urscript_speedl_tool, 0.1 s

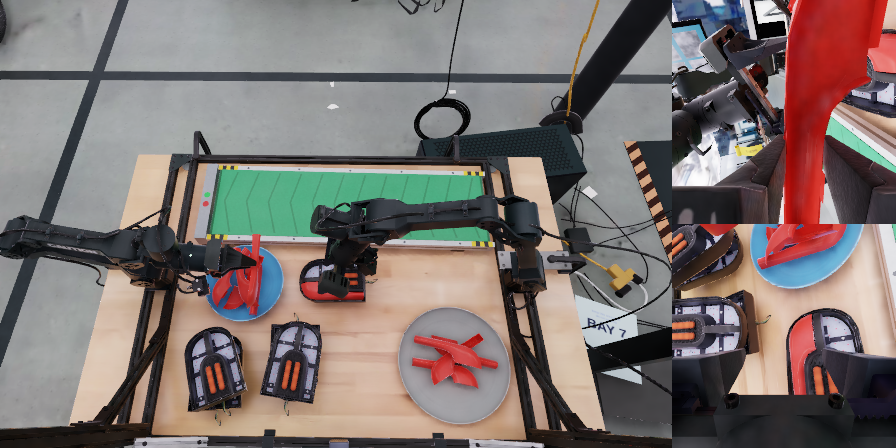R -29 897 274, -45 85 -28, 14 38 91, 79. L -187 845 288, 97 24 -3, -23 96 18, 20. Camera 1034, 0 91 41, 100 0 0

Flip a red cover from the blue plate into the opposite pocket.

speedl(in_tool([0.067, 0.002, -0.003, 0.51, 0.34, 0.35]), a=5) # right
rq_move(1) # right
speedl(in_tool([0.000, 0.000, 0.000, 0.00, 0.00, 0.00]), a=5) # left
rq_move(208) # left
